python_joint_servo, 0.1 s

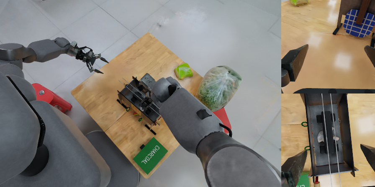R joints 69 69 -110 112 85 -24 -19, 407 19 320, 10 32 -94, 99 8 13, 87. L joints 43 -27 20 -47 -64 -35 74, 403 412 123, 42 -82 -38, -88 -48 5, 87. Camera 171 -177 1111, 26 28 -93, 73 -68 0
right.servo_j([1.207, 1.199, -1.926, 1.950, 1.484, -0.425, -0.328])
right.gripper.move(0.087)
left.servo_j([0.748, -0.479, 0.353, -0.828, -1.111, -0.617, 1.286])
left.gripper.move(0.087)

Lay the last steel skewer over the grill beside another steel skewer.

right.servo_j([1.262, 1.168, -1.933, 1.966, 1.478, -0.433, -0.373])
left.gripper.move(0.088)
